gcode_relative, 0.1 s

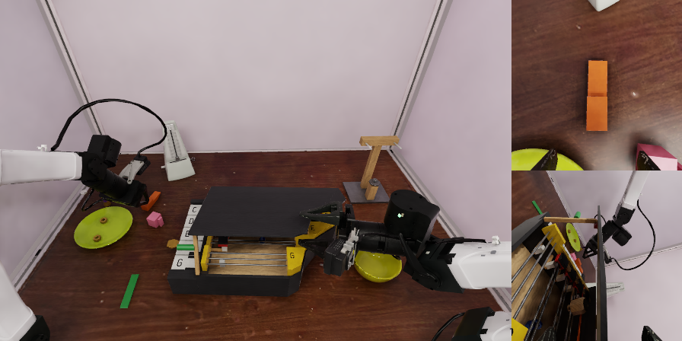R 190 -109 198, 23 97 -7, 33 -1 94, 63. L 424 342 66, 47 -15 -87, -30 -95 1, 61. Camera -163 -8 630, 78 -1 -62, -2 -100 -1

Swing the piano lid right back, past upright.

T1 G91 G1 X0.6 Y2.7 Z-0.1 A0.0 B0.0 C0.0 S61.9
T2 G91 G1 X0.0 Y0.0 Z0.0 A0.0 B0.0 C0.0 S60.2
